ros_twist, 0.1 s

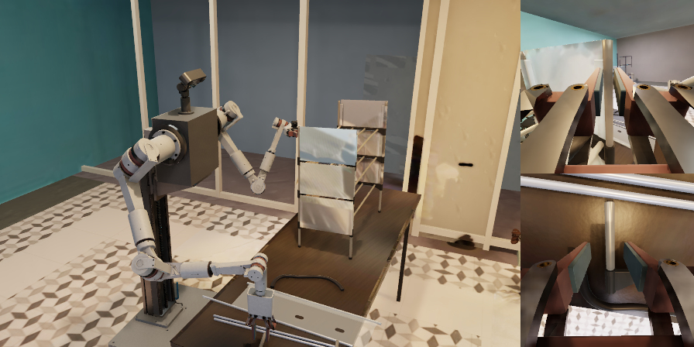R 502 -456 37, -2 7 -100, 99 11 -1, 39. L 420 268 569, 41 -90 14, -90 -42 -5, 13. Camera 944 -1679 1114, -32 88 -34, 94 34 0

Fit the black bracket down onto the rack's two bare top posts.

right_twist: {linear: {x: 0.000, y: 0.000, z: 0.000}, angular: {x: 0.00, y: 0.00, z: 0.00}}
right_gripper: {position: 0.027}
left_twist: {linear: {x: 0.000, y: 0.000, z: 0.000}, angular: {x: 0.00, y: 0.00, z: 0.00}}
left_gripper: {position: 0.000}
